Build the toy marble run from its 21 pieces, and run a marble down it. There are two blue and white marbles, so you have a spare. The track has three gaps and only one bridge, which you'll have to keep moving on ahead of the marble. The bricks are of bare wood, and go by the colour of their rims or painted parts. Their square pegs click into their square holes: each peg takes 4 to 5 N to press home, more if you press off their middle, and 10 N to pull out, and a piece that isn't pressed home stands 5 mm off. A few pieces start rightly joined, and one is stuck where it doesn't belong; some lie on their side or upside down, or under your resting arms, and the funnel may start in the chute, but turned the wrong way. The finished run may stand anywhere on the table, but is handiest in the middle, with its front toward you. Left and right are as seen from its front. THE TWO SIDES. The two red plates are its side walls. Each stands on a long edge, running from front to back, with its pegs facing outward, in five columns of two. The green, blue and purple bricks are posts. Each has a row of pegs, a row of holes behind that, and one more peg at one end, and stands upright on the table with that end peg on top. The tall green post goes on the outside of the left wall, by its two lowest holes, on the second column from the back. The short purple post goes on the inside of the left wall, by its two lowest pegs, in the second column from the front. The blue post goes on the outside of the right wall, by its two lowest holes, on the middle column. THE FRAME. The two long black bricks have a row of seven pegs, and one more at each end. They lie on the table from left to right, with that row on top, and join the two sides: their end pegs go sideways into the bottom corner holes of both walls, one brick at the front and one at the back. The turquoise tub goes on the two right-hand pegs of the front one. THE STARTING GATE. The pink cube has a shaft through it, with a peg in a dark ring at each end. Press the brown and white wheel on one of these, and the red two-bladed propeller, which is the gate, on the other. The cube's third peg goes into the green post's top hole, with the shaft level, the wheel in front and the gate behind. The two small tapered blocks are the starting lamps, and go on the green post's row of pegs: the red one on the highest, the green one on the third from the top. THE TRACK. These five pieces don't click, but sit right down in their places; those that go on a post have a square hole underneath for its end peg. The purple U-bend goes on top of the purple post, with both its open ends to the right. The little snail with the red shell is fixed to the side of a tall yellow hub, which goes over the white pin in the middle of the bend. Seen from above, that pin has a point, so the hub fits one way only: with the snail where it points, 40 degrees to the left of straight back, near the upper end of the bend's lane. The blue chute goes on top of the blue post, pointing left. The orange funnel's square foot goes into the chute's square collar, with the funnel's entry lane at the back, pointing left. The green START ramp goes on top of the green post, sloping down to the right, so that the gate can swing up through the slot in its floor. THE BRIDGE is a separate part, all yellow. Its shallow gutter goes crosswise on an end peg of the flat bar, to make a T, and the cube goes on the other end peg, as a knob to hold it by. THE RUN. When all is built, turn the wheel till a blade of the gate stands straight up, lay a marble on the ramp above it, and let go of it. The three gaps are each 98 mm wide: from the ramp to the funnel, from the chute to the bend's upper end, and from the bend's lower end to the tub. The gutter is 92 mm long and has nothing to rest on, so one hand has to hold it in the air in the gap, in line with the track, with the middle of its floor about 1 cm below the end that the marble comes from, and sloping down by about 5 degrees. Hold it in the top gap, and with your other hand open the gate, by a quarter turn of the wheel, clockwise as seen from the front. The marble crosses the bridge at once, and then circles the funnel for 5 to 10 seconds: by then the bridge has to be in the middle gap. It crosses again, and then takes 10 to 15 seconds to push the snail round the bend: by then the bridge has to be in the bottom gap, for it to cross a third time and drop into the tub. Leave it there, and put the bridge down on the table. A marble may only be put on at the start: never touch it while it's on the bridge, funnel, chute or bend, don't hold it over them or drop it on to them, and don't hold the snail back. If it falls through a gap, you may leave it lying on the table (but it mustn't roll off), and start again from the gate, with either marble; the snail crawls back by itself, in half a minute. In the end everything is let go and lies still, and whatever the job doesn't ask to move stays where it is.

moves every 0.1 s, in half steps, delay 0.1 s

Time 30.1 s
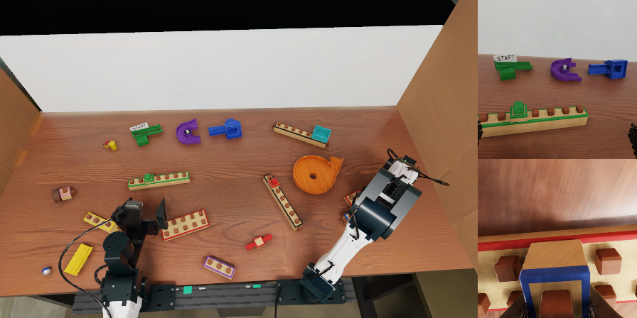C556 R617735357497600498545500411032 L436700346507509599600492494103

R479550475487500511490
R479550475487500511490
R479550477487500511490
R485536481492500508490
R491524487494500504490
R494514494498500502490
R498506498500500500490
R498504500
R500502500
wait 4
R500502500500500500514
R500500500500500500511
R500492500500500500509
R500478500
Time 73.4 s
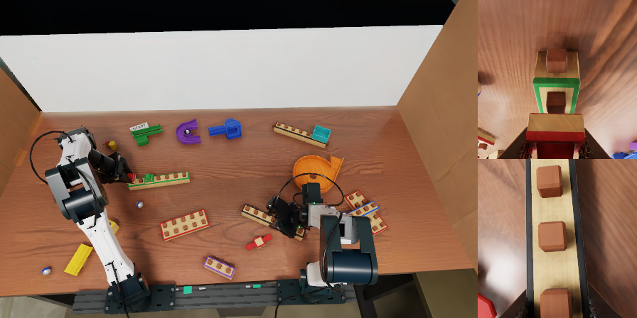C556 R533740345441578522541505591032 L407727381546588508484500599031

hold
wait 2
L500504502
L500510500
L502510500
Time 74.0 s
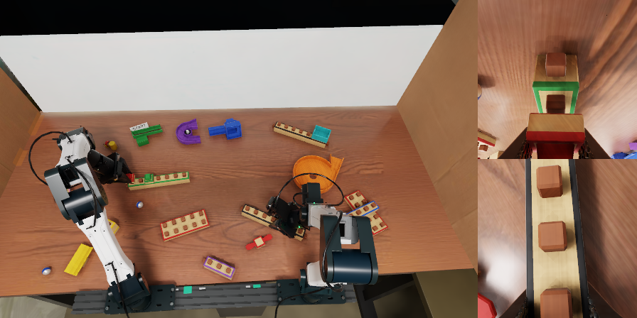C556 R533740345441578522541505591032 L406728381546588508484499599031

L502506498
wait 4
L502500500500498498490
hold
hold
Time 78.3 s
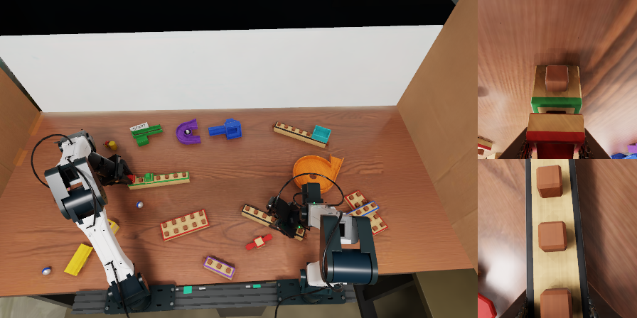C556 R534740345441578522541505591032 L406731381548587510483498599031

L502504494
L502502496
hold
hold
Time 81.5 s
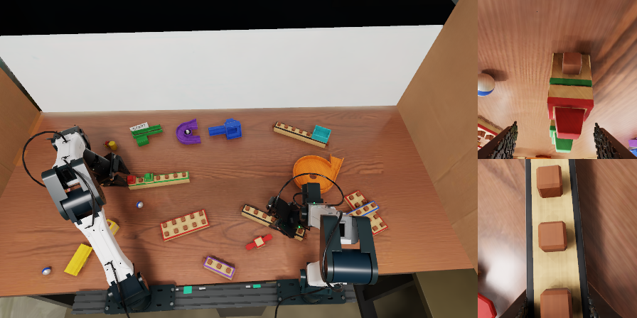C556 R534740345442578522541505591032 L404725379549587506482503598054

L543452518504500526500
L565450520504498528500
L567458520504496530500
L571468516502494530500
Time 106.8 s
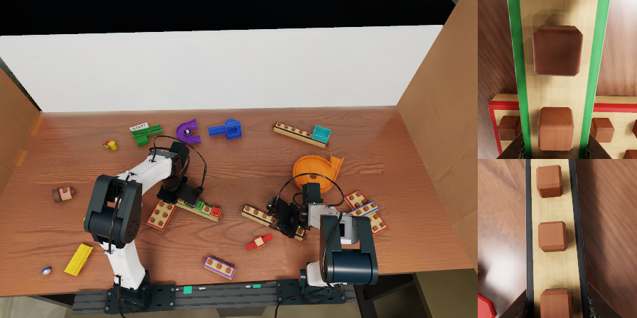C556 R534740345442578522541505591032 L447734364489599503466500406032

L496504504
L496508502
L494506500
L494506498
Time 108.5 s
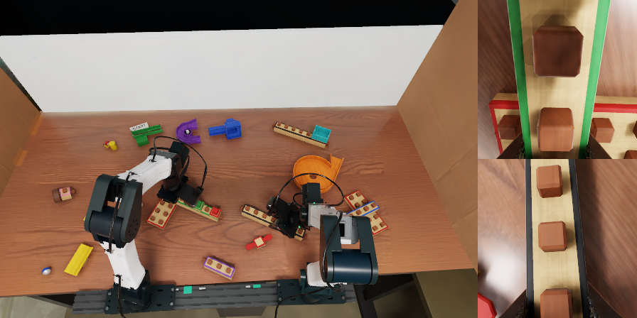C556 R534740345442578522541505591032 L448734366491599505463501407032

L500490498500500500509
L502474496
L504460496
L506446498
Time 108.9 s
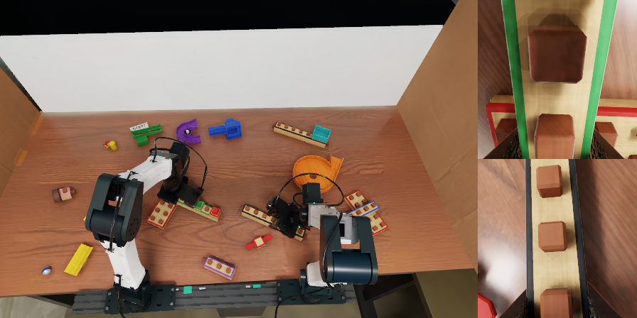C556 R534740345442578522541505591032 L447736365490599504463500407042

L516422503
L524402509510500499500
L550406505518500507500
L574420496523500513500
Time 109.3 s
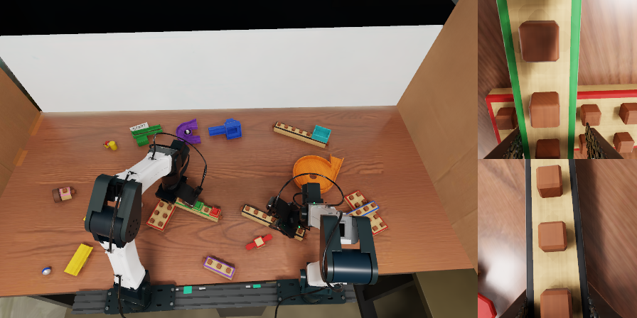C556 R534740345442578522541505591032 L447730363487599500463495407042

L577438488521498515500
L573452484521492519516
L573460486523490521516
L579472485525490523507
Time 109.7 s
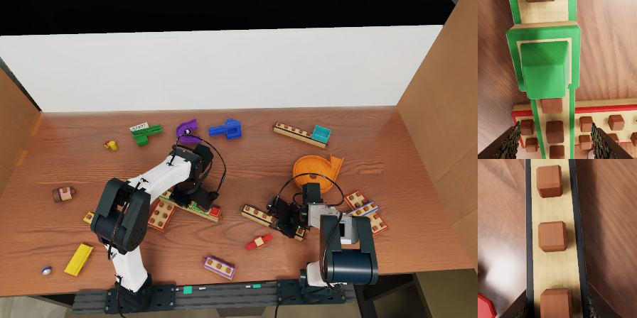C556 R534740345442578522541505591032 L460726359476597506460496408054

L577482482523490525500
L571486482521488523500
L563482488521488519500
L554478493521490515500
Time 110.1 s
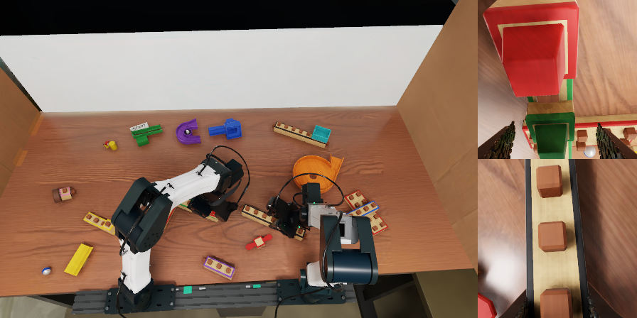C556 R534740345442578522541505591032 L472727354461591512460495408057

L546478495519492511500
L540478496518492507500
L536476496514494505500
L530476498512496503500
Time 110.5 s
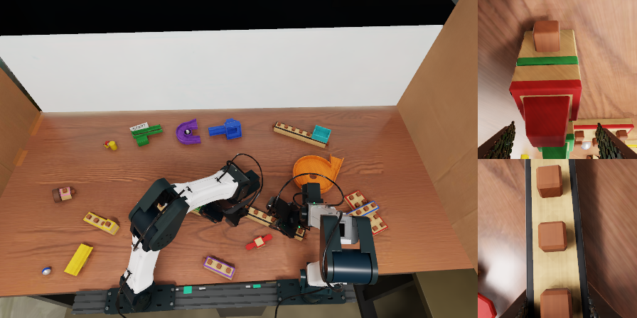C556 R534740345442578522541505591032 L478728352453587516462497407057

L526482499510496501500
L520486499508498500500
L518490501508498500500
L518492501506498500500
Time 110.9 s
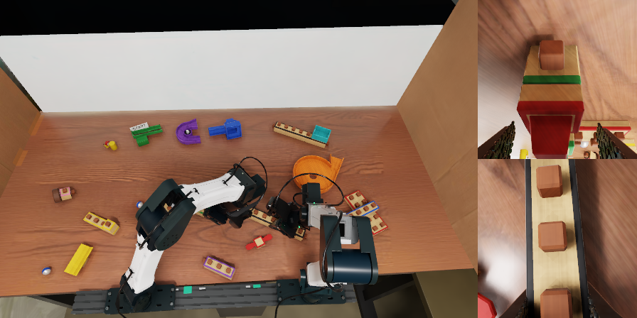C556 R534740345442578522541505591032 L480730352451585518464499407057

L518490501506500500500
L518484501506500498500
L518478503506500496500
L516478503506500494500
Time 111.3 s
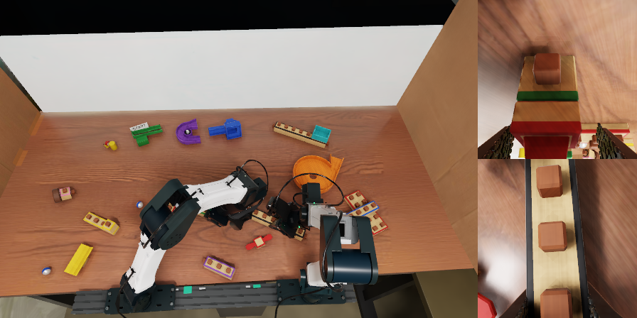C556 R534740345442578522541505591032 L480731351448584518464498407057

L516478505506500494500
L516478503506500494500
L516478503504500494500
L516478503504500494500
L516478503504500494500
L516478503504500494500
L516478503506500494500
L516478503506500494500
L516478503504500494500
L516478503504500496500
L514486503504500494500
L512492505504500494500
L506506504504500496500
L496520502
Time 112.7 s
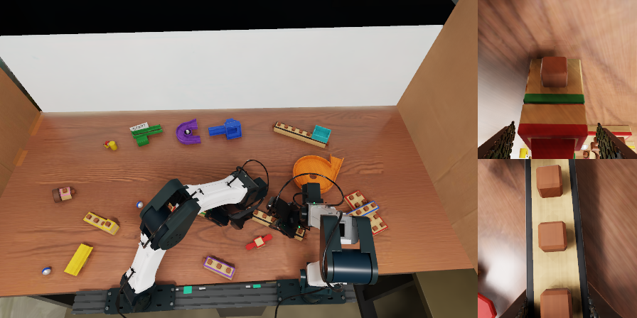C556 R534740345442578522541505591032 L481732352450584519464500407057

L490526497500498500500
L488522497
L490512499
L492506502
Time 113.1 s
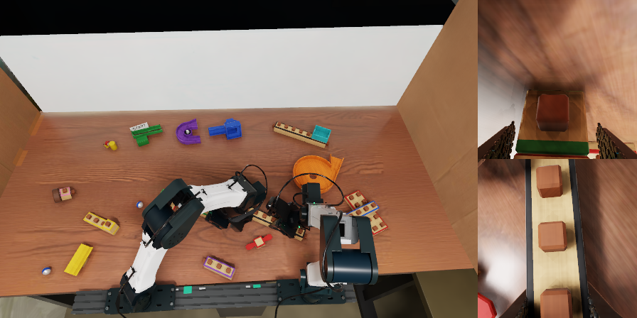C556 R534740345442578522541505591032 L481738352450584520464501407057

L494498500
L496494500
L498490500
L498488502
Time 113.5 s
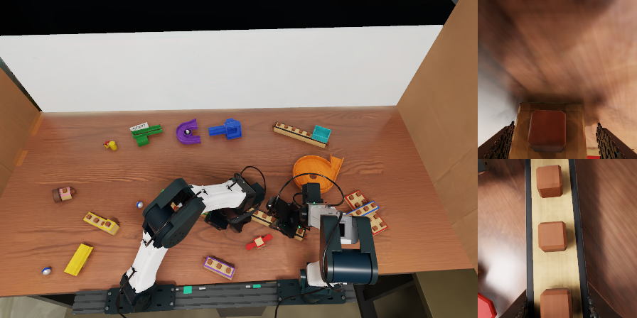C556 R534740345442578522541505591032 L480740352450584520465501406057

L498488502
L498488502
L498488502
L498488502
L500490502
L502490502
L502490502
L502490502
L502490502
L502490500
L504490502
L502490502
L502490502
L504490502
L504490500
L504490502
L502490502
L502490500
L502490500
L502490502
L502490502
L504490500
L504490500
L502490502
L502490502
L504490500
L504490500
L504490502
L504490500
L502490500500500498460
L502490502500500498460
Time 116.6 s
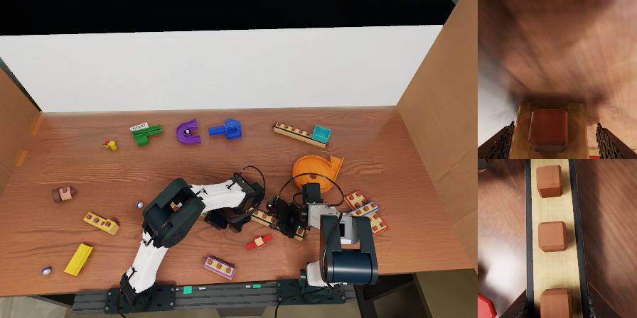C556 R534740345442578522541505591032 L479740352450584520465501406047

L504490502500500498465
L504490500500498498470
L504490500500498498470
L504490502502498498470
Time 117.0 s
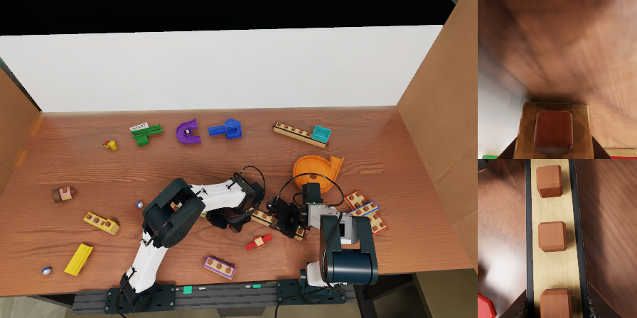C556 R534740345442578522541505591032 L479740352450584520465501406032

L504490500
L504490500
L504490500
L504490500
L504490502
L504490502
L504490502
L504490502
L504490502
L504490502
L504490502
L504490502
L506492504
L506492504
L506492504
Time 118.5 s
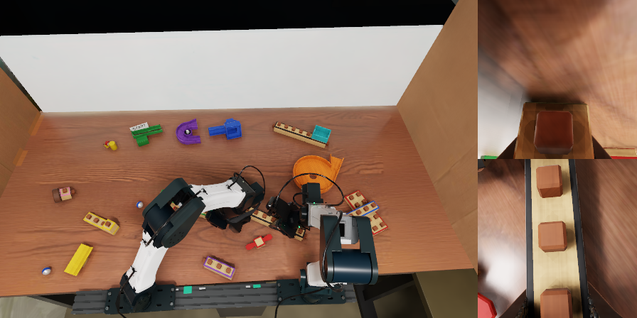C556 R534740345442578522541505591032 L479739352450584519465500406032

L504492504
L504492504
L502490504500500494490
L500486504499498490490
L500476506497496484490
L500466508497496478490
L499450510498498472490
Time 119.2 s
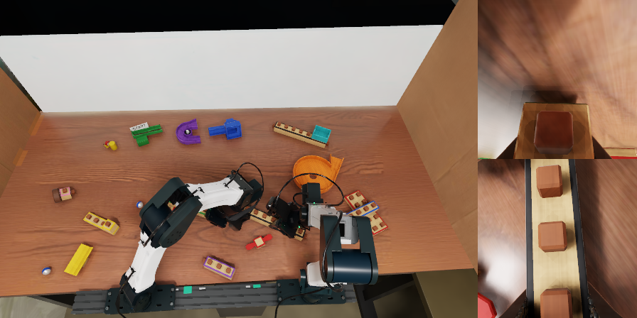C556 R534740345442578522541505591032 L479738352453587517468501405032

L497438510498498470490
L495428512498498466490
L493424510496498464490
L495422512494498460490
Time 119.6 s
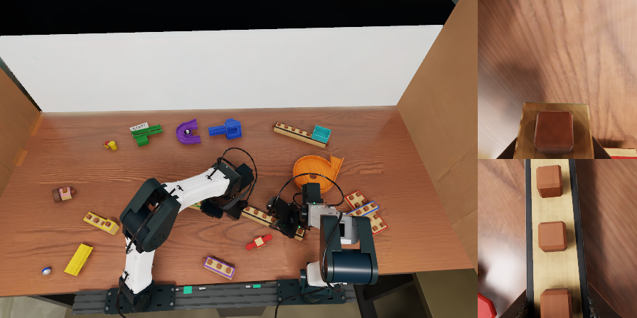C556 R534740345442578522541505591032 L478728355468593515474506404032

L501420516494498458490
L507420522497500454490
L511420523499500452490
L511422523499500452490
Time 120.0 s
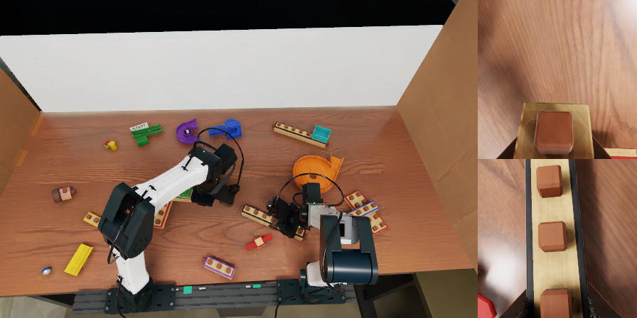C556 R534740345442578522541505591032 L475716358486598511482508402032

L513424523499500452490
L513428525499500450490
L513432523499502450490
L511434523499502448490
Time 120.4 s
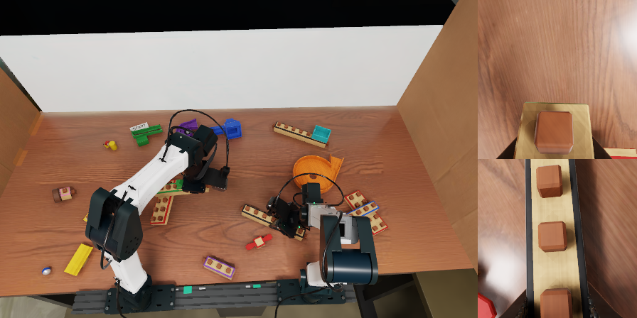C556 R534740345442578522541505591032 L473706362506599509490510401032

L513434523501502448490
L511434525503500446490
L511434523503500446490
L509436521505502444490
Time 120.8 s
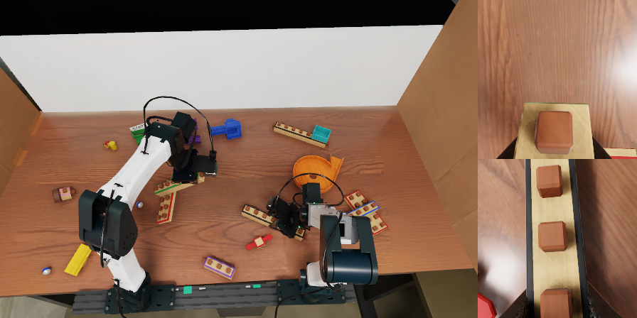C556 R534740345442578522541505591032 L470700366526596508498509400032

L509438521505502444490
L505442520505502444490
L505442522507502442490
L501448522507502442490
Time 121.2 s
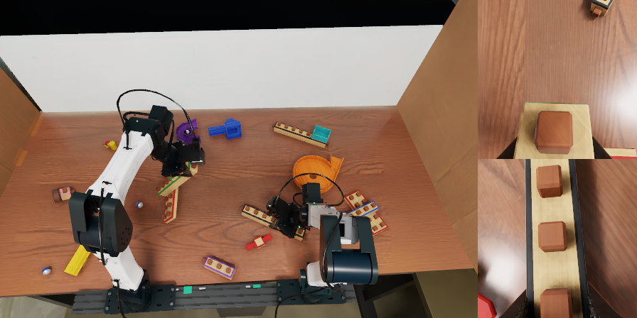C556 R534740345442578522541505591032 L466695370546588509506507400032

L499454520505502442490
L495462520505502442490
L491472520503502442490
L485482519503500440490
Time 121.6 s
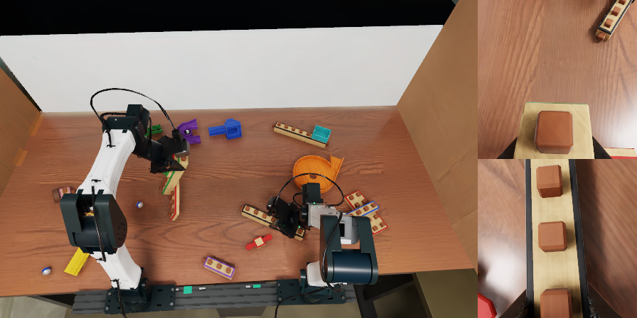C556 R534740345442578522541505591032 L460690373563576513513506401032

L483488517505500442490
L495488510507502452490
L502494504505504456490
L504494504504504458490
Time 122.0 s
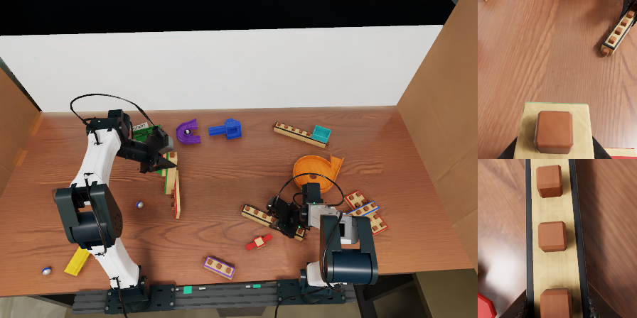C556 R534740345442578522541505591032 L454690375575564515518503402032

L498498506504502460490
L498498506504502464490
L502496506506502468490
L508498506508502472490
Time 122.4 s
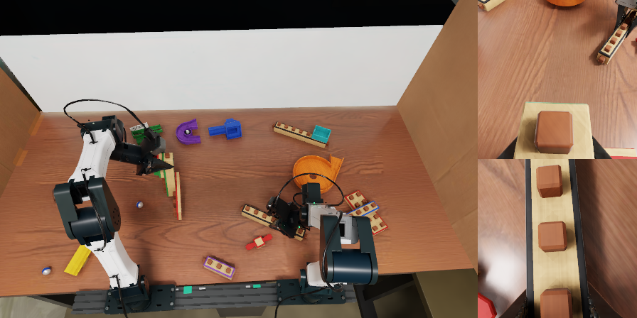C556 R534740345442578522541505591032 L451691375581556515518500402032

L512500509507500476490
L514506507505500478490
L514506507503500478490
L512502507505500480490
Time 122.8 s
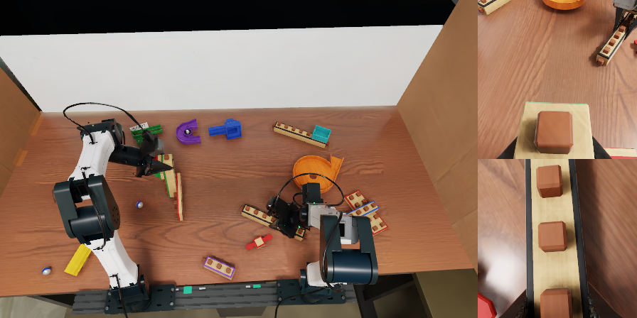C556 R534740345442578522541505591032 L451693374583554514517500402032

L512498509505500480490
L512494509505500480490
L512494509505500480490
L512494509505500482490
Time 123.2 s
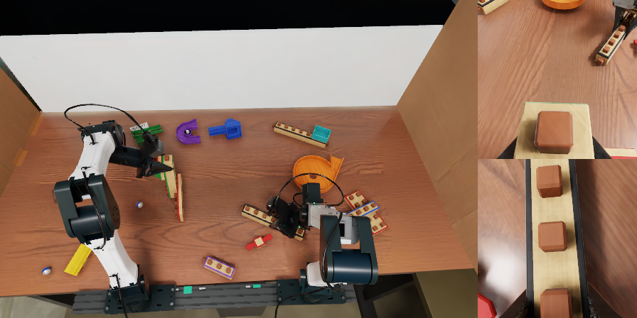C556 R534740345442578522541505591032 L451694374583553514517500401032

L512492509505500482490
L512492509505498482490
L512492509505498482490
L512492509503498482490
L512492507503500482490
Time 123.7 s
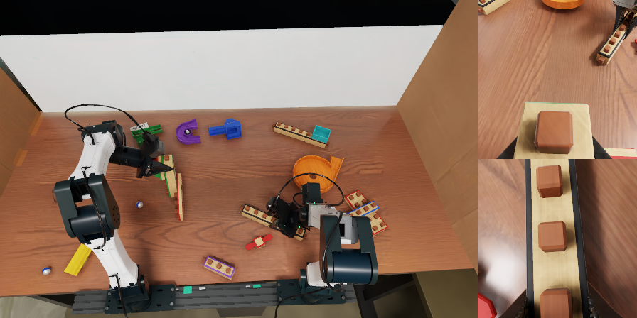C556 R534740345442578522541505591032 L451694374583553514517500401032

L512490507503500482490
L512490509505498482490
L512492509505498482490
L504492504505500480490
L498492500505500480490
L498492502505500480490
L498492504507500480490
